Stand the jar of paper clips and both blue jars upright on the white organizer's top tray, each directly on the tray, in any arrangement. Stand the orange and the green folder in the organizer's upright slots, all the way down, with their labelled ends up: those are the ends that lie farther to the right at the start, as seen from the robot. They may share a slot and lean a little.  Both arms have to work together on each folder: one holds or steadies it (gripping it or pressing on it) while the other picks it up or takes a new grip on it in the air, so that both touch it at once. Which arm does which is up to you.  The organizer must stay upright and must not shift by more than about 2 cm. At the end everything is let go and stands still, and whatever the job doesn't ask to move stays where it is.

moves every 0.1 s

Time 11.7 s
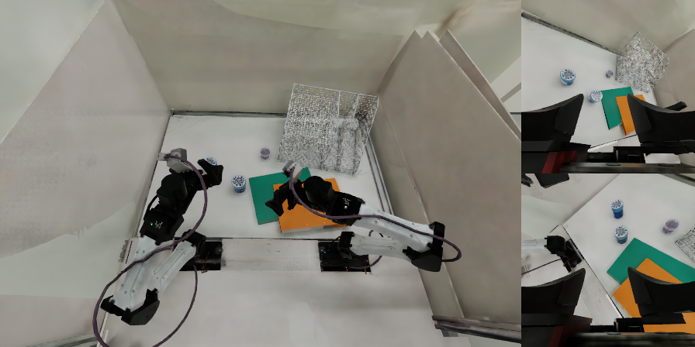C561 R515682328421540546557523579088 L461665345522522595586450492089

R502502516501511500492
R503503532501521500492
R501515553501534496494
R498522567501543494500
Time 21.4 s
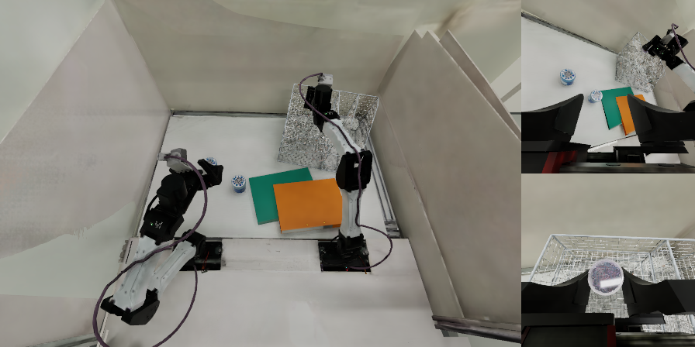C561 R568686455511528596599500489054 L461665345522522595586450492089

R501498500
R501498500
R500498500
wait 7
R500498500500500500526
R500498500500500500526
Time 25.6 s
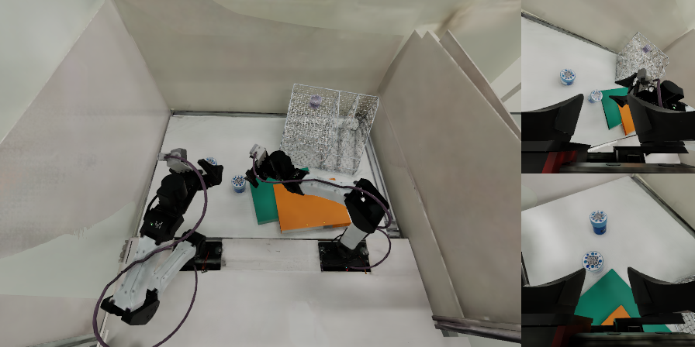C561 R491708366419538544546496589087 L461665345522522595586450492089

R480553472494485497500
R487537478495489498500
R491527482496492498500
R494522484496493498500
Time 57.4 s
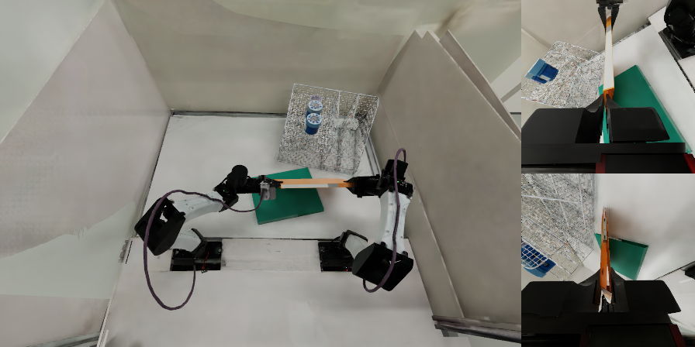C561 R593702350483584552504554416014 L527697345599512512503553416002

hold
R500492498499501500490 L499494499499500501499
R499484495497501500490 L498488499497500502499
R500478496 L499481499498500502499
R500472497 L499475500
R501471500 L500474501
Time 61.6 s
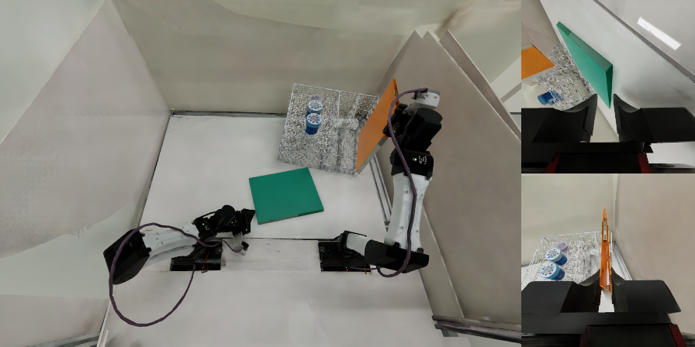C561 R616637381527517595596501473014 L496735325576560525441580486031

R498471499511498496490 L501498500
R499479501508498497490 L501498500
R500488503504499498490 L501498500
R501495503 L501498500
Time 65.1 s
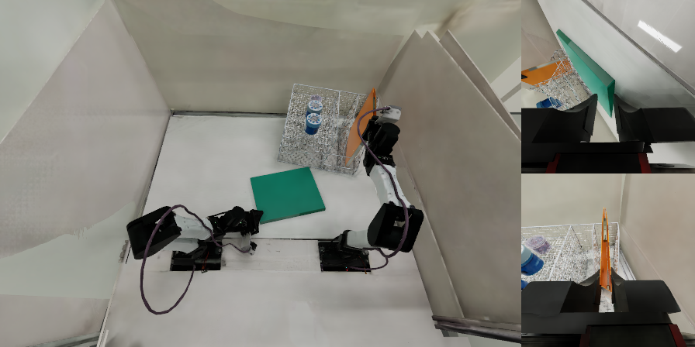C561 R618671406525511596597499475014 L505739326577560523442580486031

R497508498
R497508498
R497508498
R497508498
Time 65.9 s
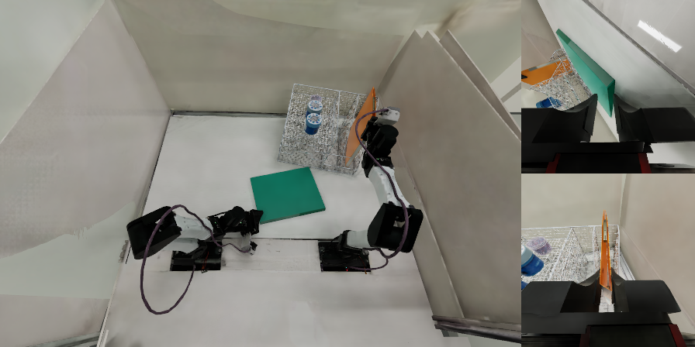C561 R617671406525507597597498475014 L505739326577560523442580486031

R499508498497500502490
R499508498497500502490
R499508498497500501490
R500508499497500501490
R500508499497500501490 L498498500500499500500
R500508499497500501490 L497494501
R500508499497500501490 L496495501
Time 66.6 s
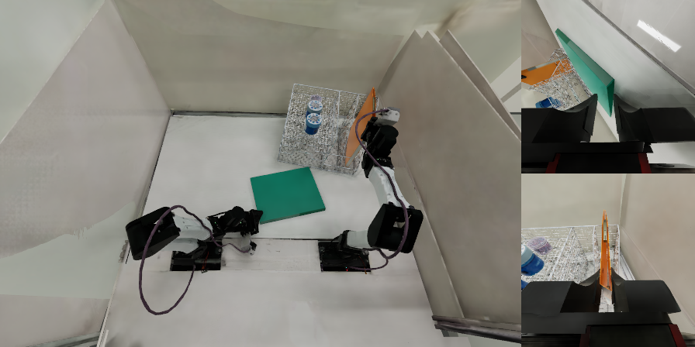C561 R617671405525507597597498475014 L504739326576561524441579486031

R500508499497500501490 L498495501
R500508499497500501490 L501495501
R500507499 L502495502
R500507500 L502494502
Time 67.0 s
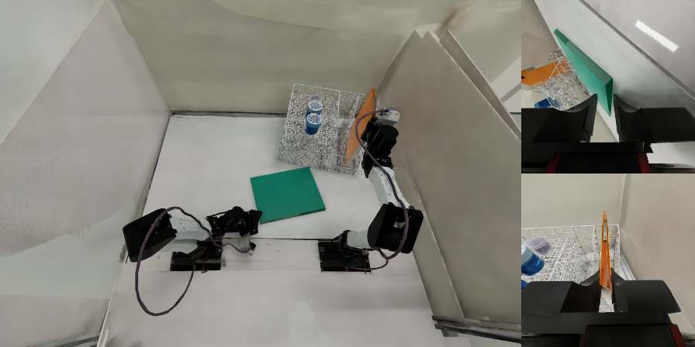C561 R617671405525507597597498475014 L504739325575562523440579485031

R500507500 L502494502
R500507500 L502494502
R500507500 L502495502
R500507500 L502496502
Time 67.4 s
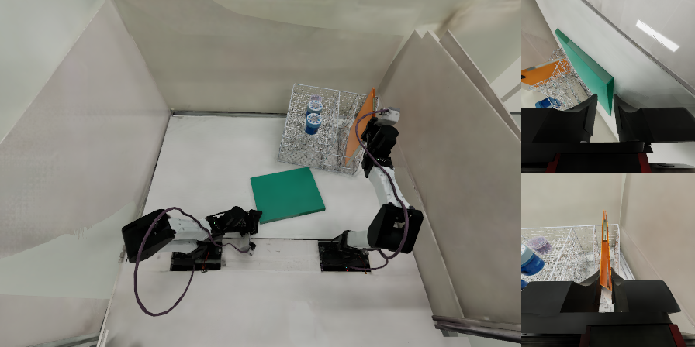C561 R617671405525507597597498475014 L504738325576561523440579486031

R500507500 L502497502
R500506500 L502497501
R500507500 L502497501
R500506500 L502497501
R500506500 L502497501
R500506500 L502497501
R500505500 L502498500
R500505500 L501498500
R500504500
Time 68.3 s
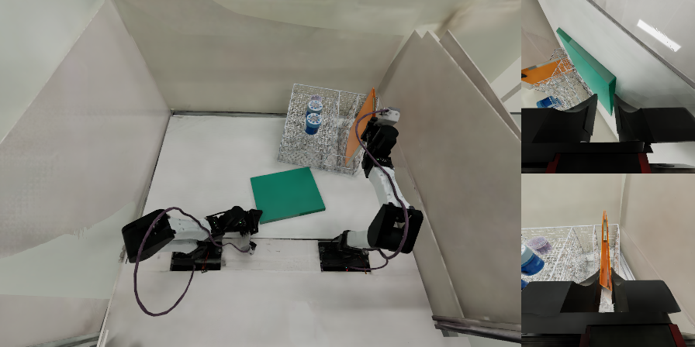C561 R617671405525507597597498475014 L504737326576560524441580486031

R500504500
R500504500
R500504500
R500504500
R500504500
R500504500
R500504500
R500504500 L503499502501499500500
R500504500 L507498504501499499500
R500504500 L508501503
R500504500 L508504502500499501500
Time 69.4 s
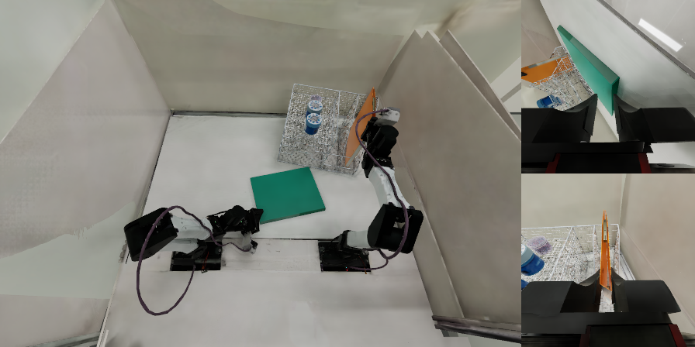C561 R617671405525508597597499475014 L505737327576560525442580485031

R500504500 L506504500
R500503500 L505501500
R500504500 L504500500
R500503500 L502501499
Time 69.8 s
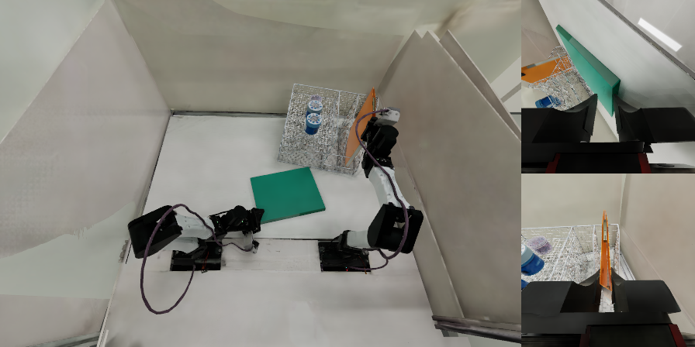C561 R617671405525508597597499475014 L506738327576560526442580485031

R500503500 L501501499
R500503500 L501501499
R500503500 L501501499
R500503500 L501501499
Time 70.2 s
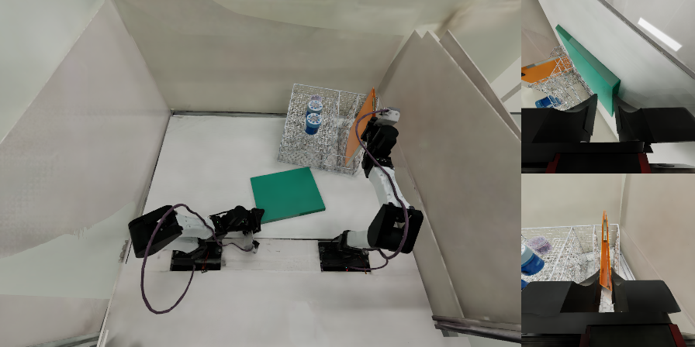C561 R617671405525508597597499475014 L506738327576560526442580485031

R500503500
R500503500
R500503500
R500503500
R500503500
R500503500499500501526 L500500500500500500469
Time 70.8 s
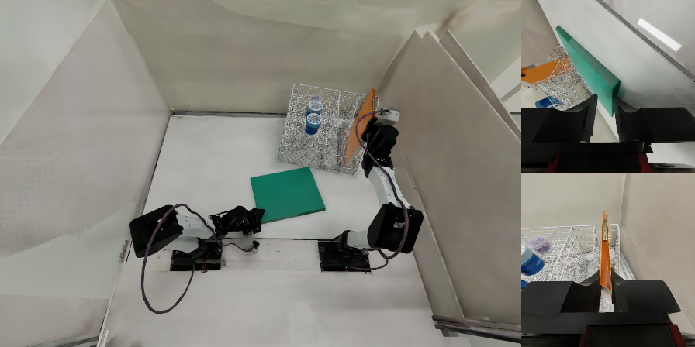C561 R617672405525508597597499475015 L506738327576560526442580485026

R500504500499500501526 L500500500500500500469
R500502500500500500524 L501500500500500500480
R502470505511500496500 L500501499500501500492
R502445508520500494500 L500501500500501500492
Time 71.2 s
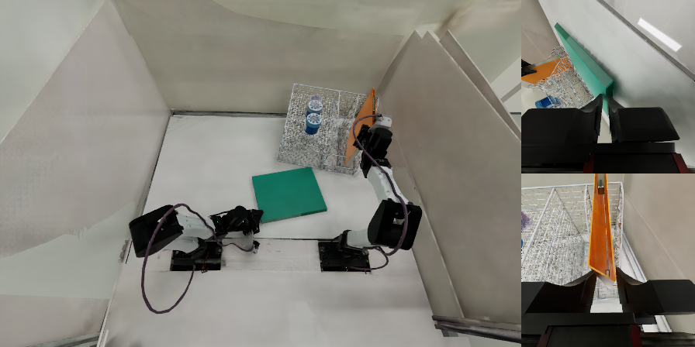C561 R617688402524529593597499475039 L507738327576560526442580485010

R502441510522500494500 L500501499500501500492
R502441510521500494500
R501447501519500494500
R499456492515500495500
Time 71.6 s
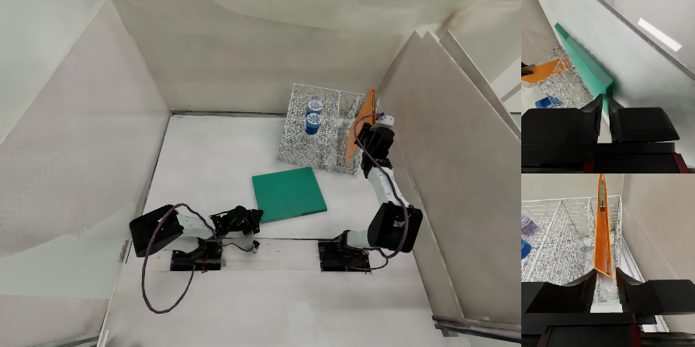C561 R617682402525523594597499475039 L507738327576560526442580485010

R495470473511500497500 L499496498496498497492
R492485457506501500500 L499492497493496495492
R489505447500502505520 L501479498491494489492
R487514445495503510520 L503469499490492484492
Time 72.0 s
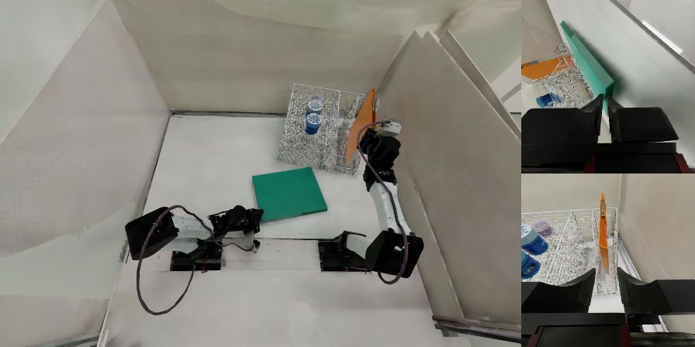C561 R614674388525516595597501475052 L507734327579556526448583482008

R484523452490505520514 L504463500489491482492
R481532457484506528500 L505461500488490481494
R476532457479508537500 L505462500487490481494
R472526454477510542500 L505462499486490481495
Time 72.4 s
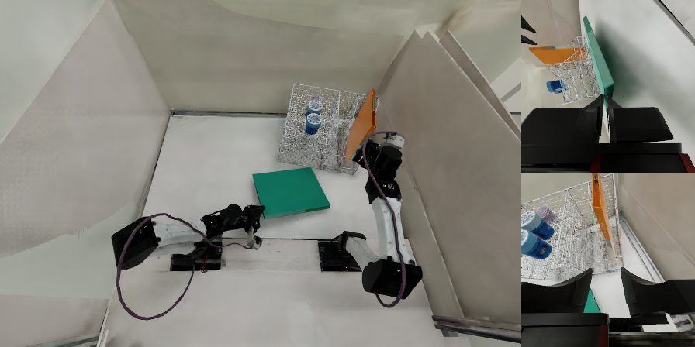C561 R608679373524536590593519468059 L509722327587541528467590472005

R467510451479513545500 L505465498483490481496
R464504448480514547500 L505465497480491481497
R461507450478515549500 L505464497476492481497
R459510453477516550500 L505462496474494481497
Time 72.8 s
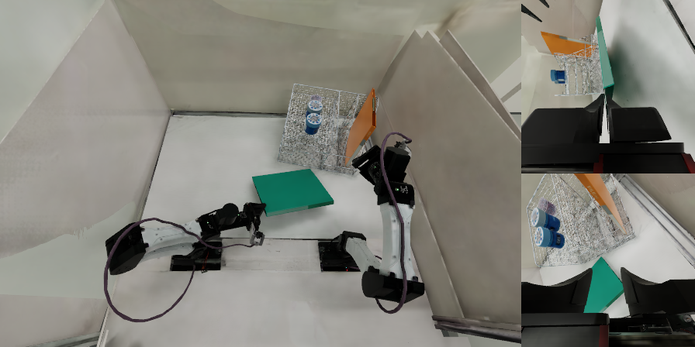C561 R599677357515559579574547451059 L511712327591530530486589456004

R457514459475516550500 L503463497471496481498
R455516464475516549500 L502465498469498481498
R456518470475515546500 L498470503468499482498
R457518475476514543500 L495472506468500483498
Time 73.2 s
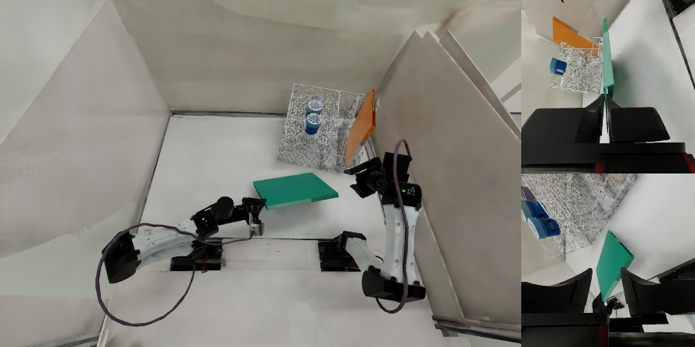C561 R587680344496578563542559431059 L510702329593521530504576435003

R464516485481512535500 L492476510471500484498
R471513494486510528500 L489479512474499485498
R477518501489506520500 L491484510480500488498
R482524504491503514500 L492487508485499491499
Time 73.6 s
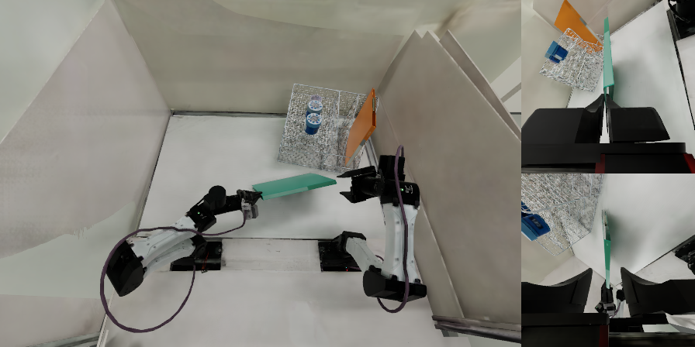C561 R580684339482583552521555419059 L506698335594515531516559421003

R487520506494501509500 L497490503490501494499
R492512508497501506500 L500491500494501495499
R496504511500501504500 L501492498496502496499
R497503511501500504500 L502491497498502497499
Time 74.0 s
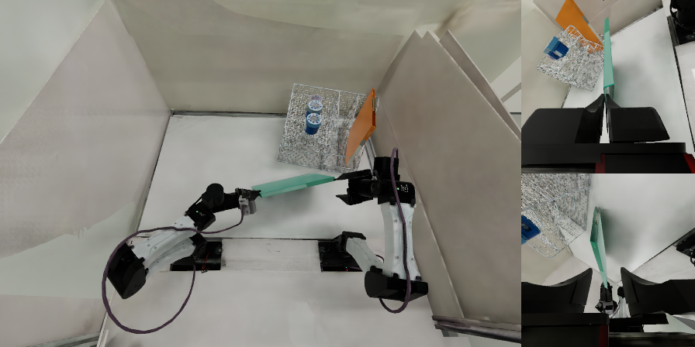C561 R578687338479585548518552416059 L505697336594514531518555419003

R497503511501500503500 L502491497498502497499
R497503511501500503500 L502491497498502497499
R498504511 L502492497499502497499
R499503509 L501495498
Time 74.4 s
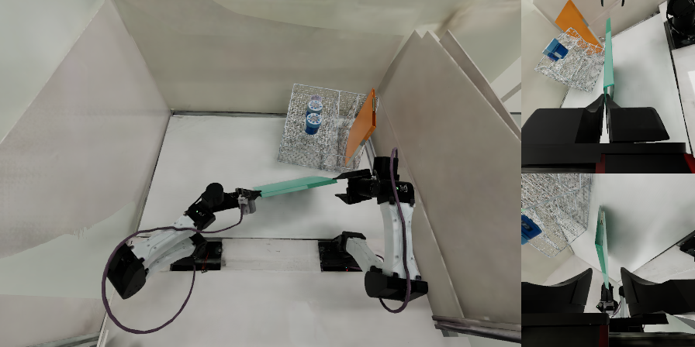C561 R577687340477584549517553417059 L506696335595513529518553417002

R499501506 L500498500
R500500504
hold
hold
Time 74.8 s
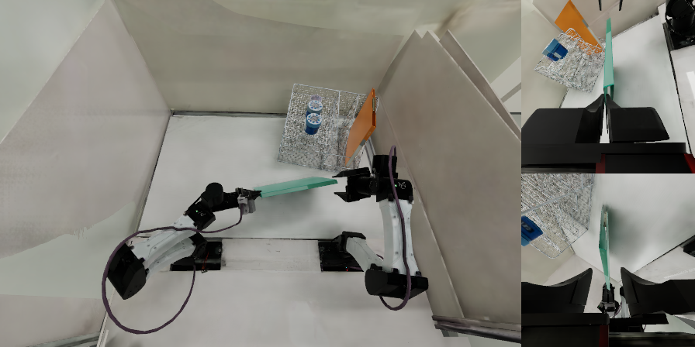C561 R577688342476584549517553417059 L506696335595513529518553417002

hold
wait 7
R498504512503501500496
R496508525506501500500
R492521530504501500489
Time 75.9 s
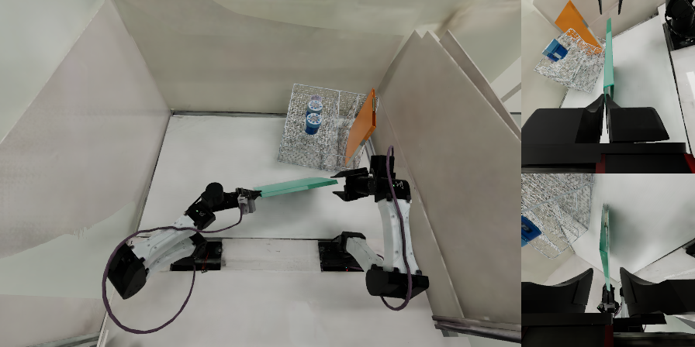C561 R576690343475583550517554418054 L506696335595513528518553417002

R490529531503501499492
R492532525500501499495
R494530520500501498500
R499516516501502498488
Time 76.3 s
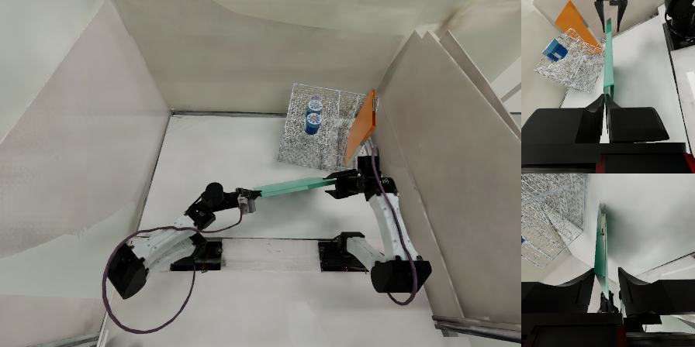C561 R572701348473585546518551416046 L506696335595513528518553417002

R501507513503502498488
R502500511503502498479
R502500509502502498487
R502501506501502498467
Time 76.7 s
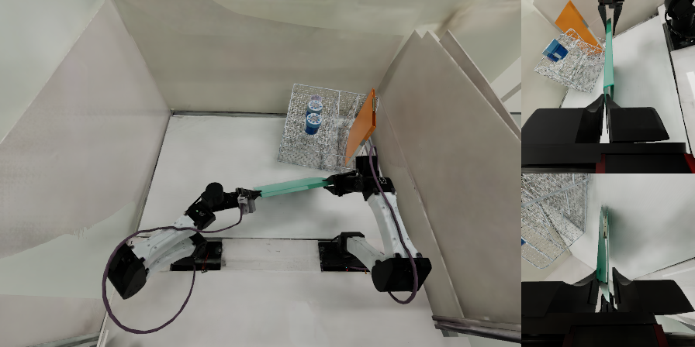C561 R572701350473584548518553417020 L506696335595513528518553417002

R502502505501502498475
R503503503500501498485
R503503501499501498485
R503503501499501498485
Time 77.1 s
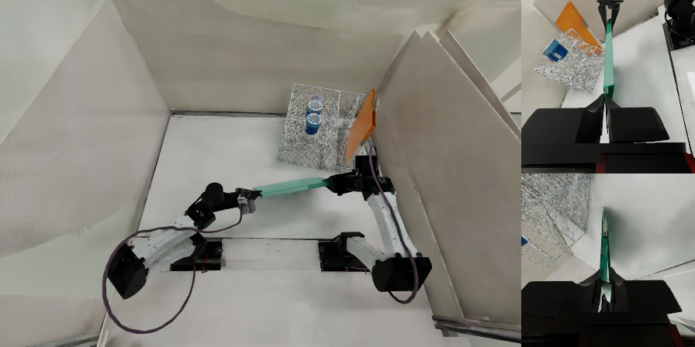C561 R571701350473583549518554418015 L506696335595513528518553417002

R503495499498501499490 L499494500499499501499
R503487496497501499490 L499488499497499502499
R503480496497501499490 L499481499498500502499
R503474496 L499475499
R503473496 L499474499
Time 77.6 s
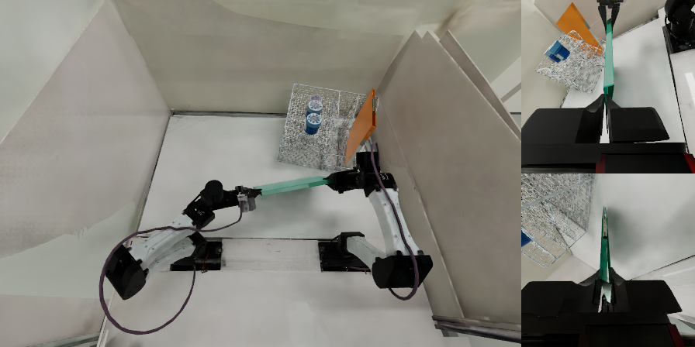C561 R572697351474584547518552417015 L506691335595513529518552416002

R503475496 L499476499
R503477495 L499478497
R502477495 L499479496499501502499
R503477495500500498490 L496483491499504503514
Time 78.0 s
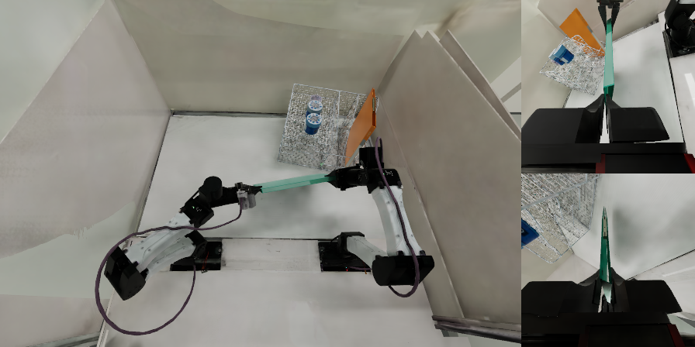C561 R572692351474584547518552417015 L506686335595513528518552416003

R505478495500499496490 L492487487498505503508
R509478493503495491490 L482492482498507503506
R507473491506489489490 L471503479496507505500
R507465488511482484490 L462506487496501505500
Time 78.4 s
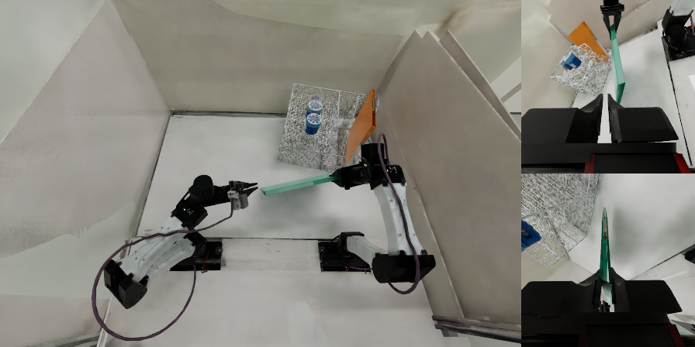C561 R576689350484587546526548417015 L500678333596508528519556419009

R507458486515477480490 L459505491496498505500
R508454484517473477490 L472508492495499505500
R510452482518472475490 L486514491492502505500
R512449479519471474490 L498518488491505505500
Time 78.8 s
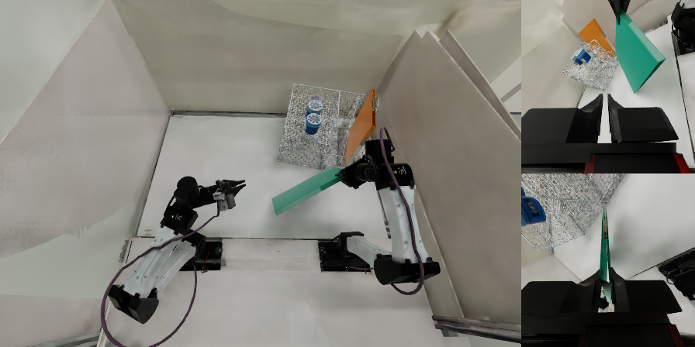C561 R579679347494584554555548432015 L491675334594506533523559422009

R513447478519470473490 L501517488491505505500
R513445475518469473490 L500516490492503505500
R514445474516469473490 L500516492492502505500
R514440473516470474490 L499514493492502504500
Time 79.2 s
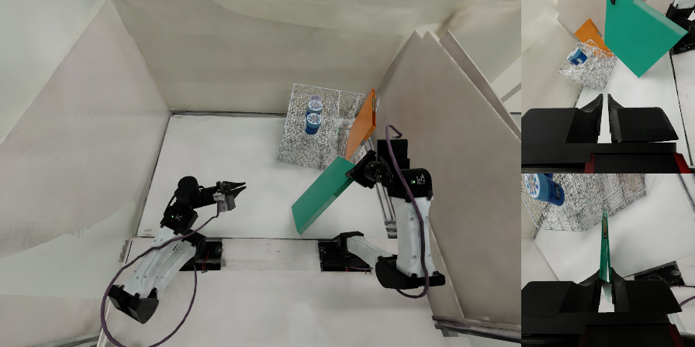C561 R584665342499576565582538457015 L491677332595509531521557421009

R515436473516472474490 L499512494493501503500
R518429483517480477490 L499510495495501503500
R520425493519486479490 L500508497496500502500
R521430509522493481490 L500505499
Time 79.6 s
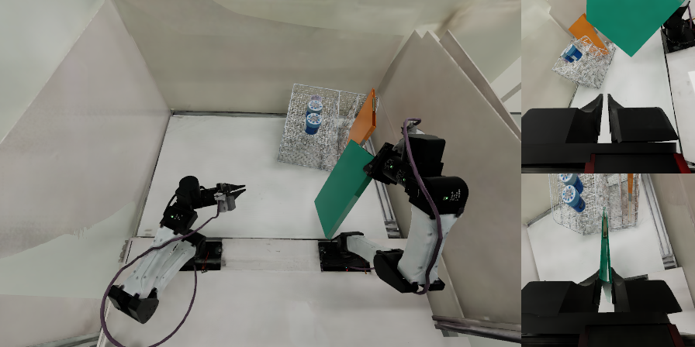C561 R589643337502563578595524478015 L491679331595512530519554418009

R518436520524497483490
R513442537527499484490
R511436551534501484490
R505438568539502485490
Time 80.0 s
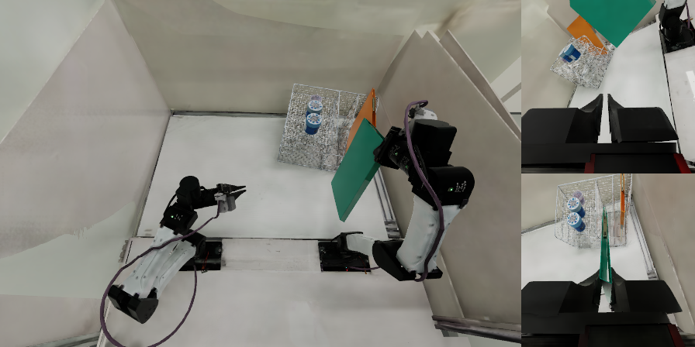C561 R593634348511551585598511481015 L491679331595513529518553417009

R502442576542503486490
R500456578539505488490 L499499502
R500462576538505490490
R500462564535505492490
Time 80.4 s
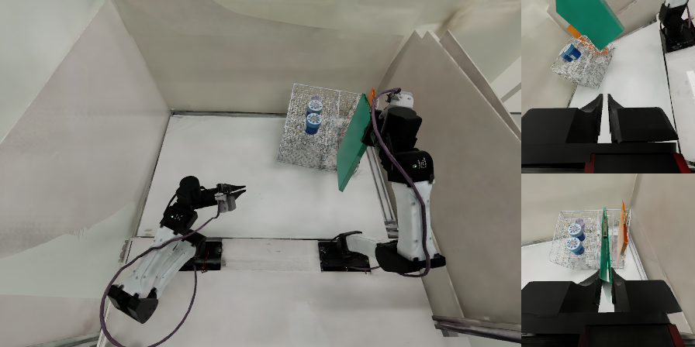C561 R592638371518535592598500481015 L491679331595513529518554418009

R501461554533504494490
R500459540528503496490
R499463531524501498490
R499464518519500499490
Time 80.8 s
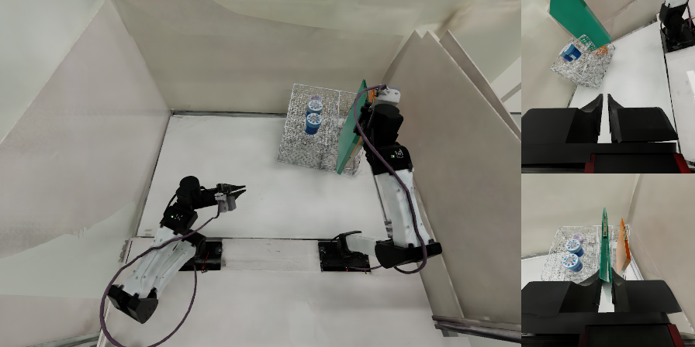C561 R592640384523523595597497477015 L491679331595513530518554418009

R499464509517499500490
R500462503516499500490
R500463501515499500490
R499466500514498500490
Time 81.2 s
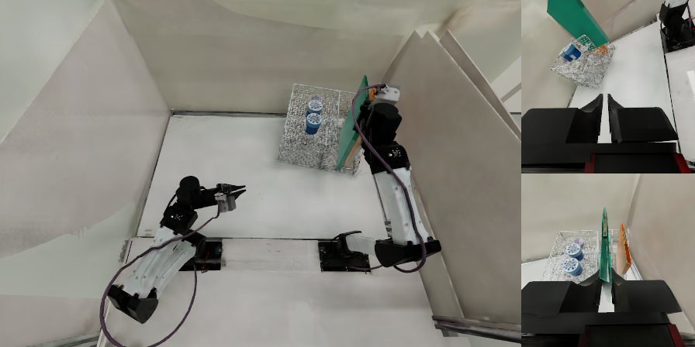C561 R592638386524519595597497476015 L491679331595513530518554418009

R499468499513498501490
R499470499512498501490
R499474498510498501490
R499478497508498501490
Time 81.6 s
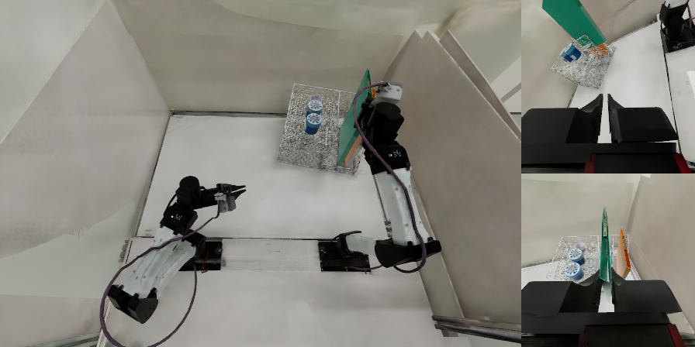C561 R592634386524513596597498476015 L491679331595513530519554418009

R499483496506499501490
R499488497504499501490
R499493499
R499498500
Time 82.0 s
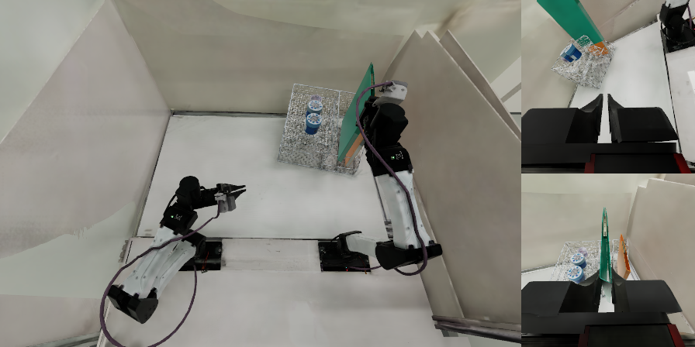C561 R592631385523509597597499477015 L491679331595513530519554418009

hold
hold
hold
hold
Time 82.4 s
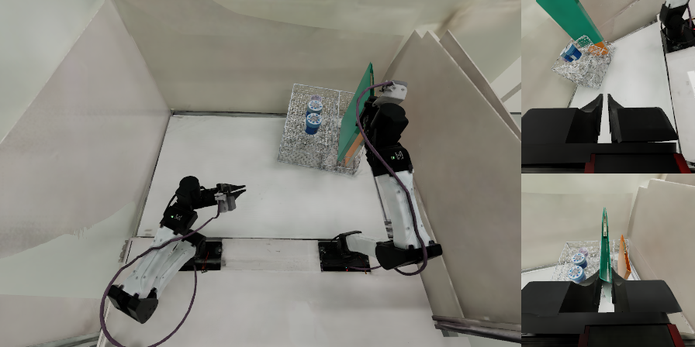C561 R592630385523508597597500477015 L491679331595513530519554418009

hold
hold
R500502501
R500502501
